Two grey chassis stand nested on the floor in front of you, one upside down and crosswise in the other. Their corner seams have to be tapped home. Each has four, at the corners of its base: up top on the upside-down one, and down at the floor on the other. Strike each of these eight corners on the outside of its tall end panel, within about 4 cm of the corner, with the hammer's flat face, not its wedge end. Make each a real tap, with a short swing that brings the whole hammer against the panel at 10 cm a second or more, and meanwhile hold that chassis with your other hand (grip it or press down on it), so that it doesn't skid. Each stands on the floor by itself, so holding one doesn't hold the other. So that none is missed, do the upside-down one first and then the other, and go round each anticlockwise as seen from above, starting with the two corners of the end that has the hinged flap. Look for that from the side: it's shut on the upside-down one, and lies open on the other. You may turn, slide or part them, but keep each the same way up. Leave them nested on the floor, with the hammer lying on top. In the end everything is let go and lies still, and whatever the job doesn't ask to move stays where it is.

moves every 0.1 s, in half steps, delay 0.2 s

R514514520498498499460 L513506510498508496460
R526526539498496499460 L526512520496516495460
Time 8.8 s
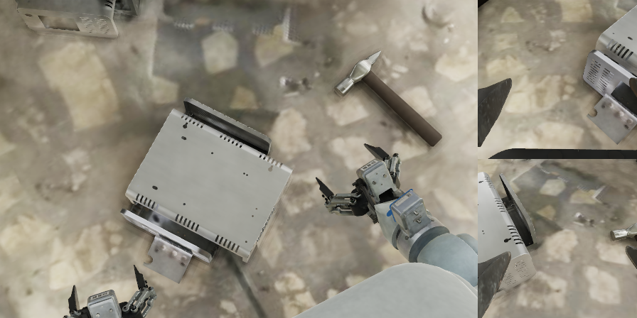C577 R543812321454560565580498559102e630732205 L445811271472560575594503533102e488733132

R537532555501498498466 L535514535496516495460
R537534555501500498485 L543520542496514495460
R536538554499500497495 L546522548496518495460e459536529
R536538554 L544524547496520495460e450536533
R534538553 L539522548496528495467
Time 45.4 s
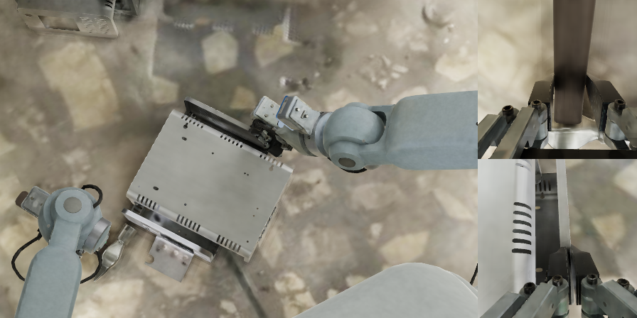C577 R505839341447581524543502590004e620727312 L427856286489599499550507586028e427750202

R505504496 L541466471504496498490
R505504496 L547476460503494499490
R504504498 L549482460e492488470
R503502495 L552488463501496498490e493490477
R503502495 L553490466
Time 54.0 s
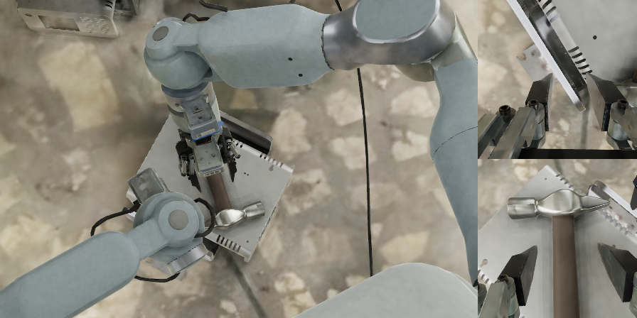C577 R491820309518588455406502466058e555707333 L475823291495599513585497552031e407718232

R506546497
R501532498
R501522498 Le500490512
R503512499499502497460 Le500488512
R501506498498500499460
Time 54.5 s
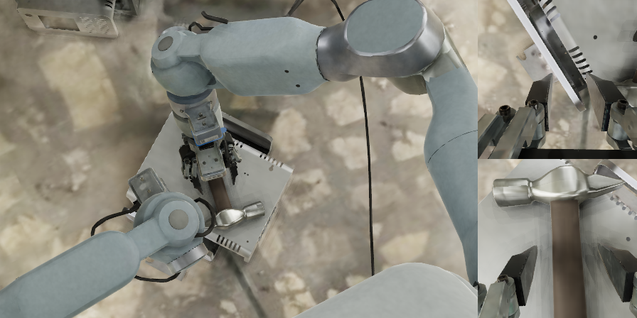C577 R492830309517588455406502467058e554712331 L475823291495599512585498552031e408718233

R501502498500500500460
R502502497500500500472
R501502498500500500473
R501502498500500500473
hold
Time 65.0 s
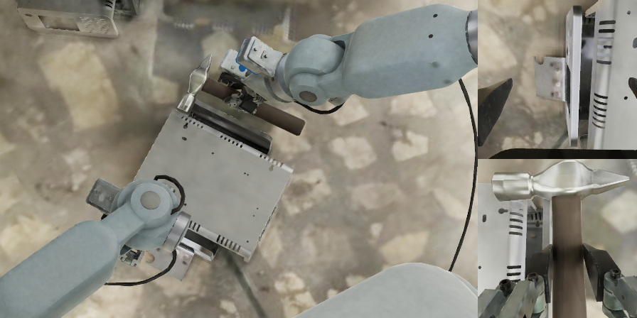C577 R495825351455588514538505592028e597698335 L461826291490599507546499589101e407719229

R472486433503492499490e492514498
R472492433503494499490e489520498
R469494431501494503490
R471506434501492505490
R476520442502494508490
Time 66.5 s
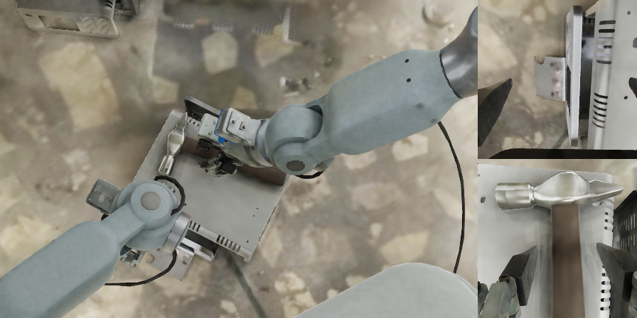C577 R485829328451586513529502596056e592708333 L461826291490599507546499589101e407719229

R505506496
R505506496
R505482496
R505460496
R501446498500500500540
R499444497500500500540
R502450497500498500533
R501456498500498500515e520484498
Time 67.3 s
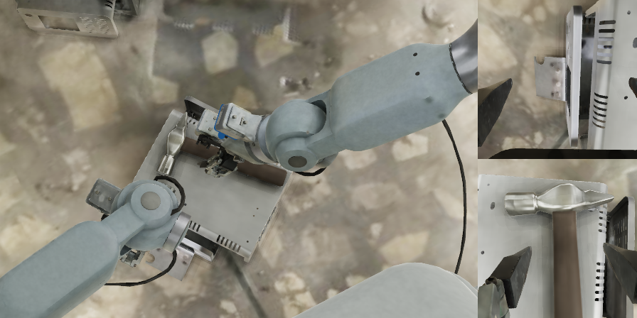C577 R485821327451586513530502595077e594704334 L461826291490599507546499589101e407719229

R503466499498500499505e515490498
R499482497
R501486498
R504486498
R503484499
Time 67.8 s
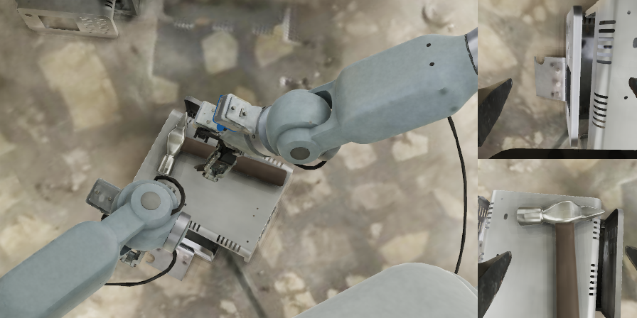C577 R485812327451586513529503596101e598700334 L461826291490599507546499589101e407719229

R503486499
R505488499
R503488499e495480504
R503490499e494478506
R503496499 Le499492506
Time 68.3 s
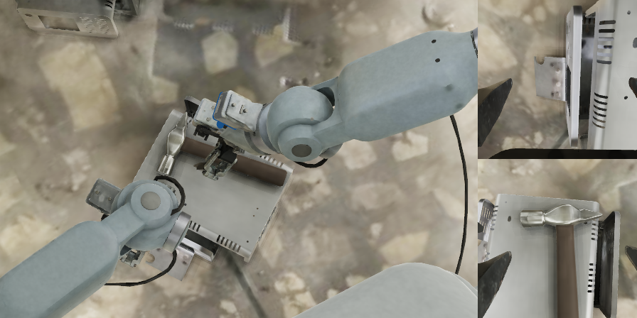C577 R485808327451586513530503595101e599698334 L461826291490599507546499589101e407719229

R505502496 Le499492506
R505504496
R505504496
R504504498
R504504498
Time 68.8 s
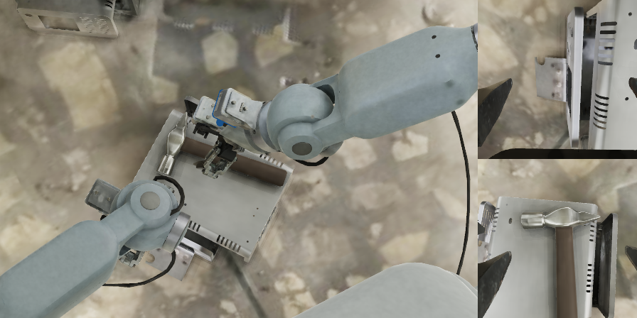C577 R485807328451586513529503596101e598696335 L461826291489599507546499589101e406718229

R504504498
R504504498
R503504499
hold
R503502499
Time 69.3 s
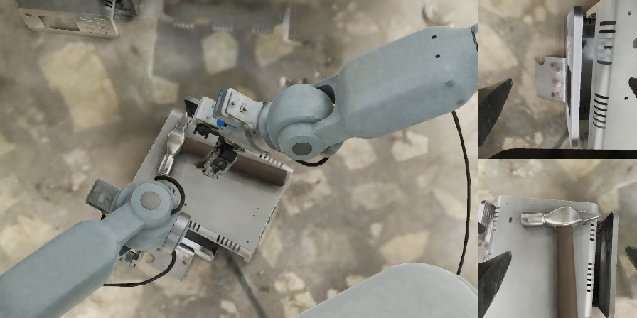C577 R485807327451586513529503596101e598696335 L461826291490599507546499589101e406718229

R504502498
R503502499
R503504499
R503504499
R503504499
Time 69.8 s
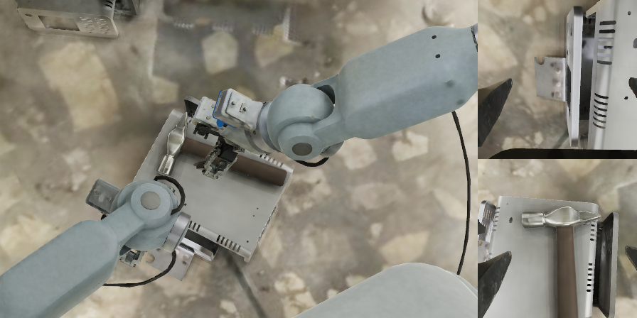C577 R485807327451586513529503596101e598696335 L461826291490599507546499589101e406718229

R503504499
R503504499
done
